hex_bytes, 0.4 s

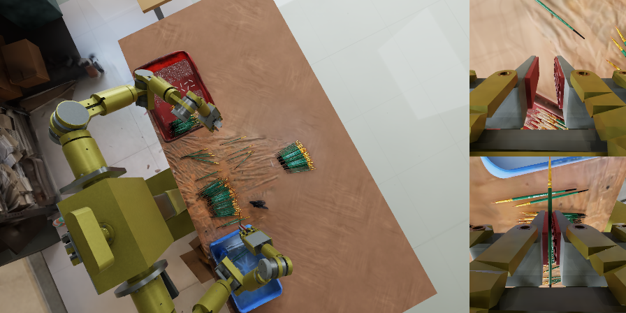R 35 1168 -254, -41 89 18, -88 -34 -32, 4. L -86 1183 243, 18 98 -11, -58 1 -82, 16. Camera 1287, 0 100 8, 100 0 0

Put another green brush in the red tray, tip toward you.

9018767E779682DA4EFFF8B980C8998607F65FAC79
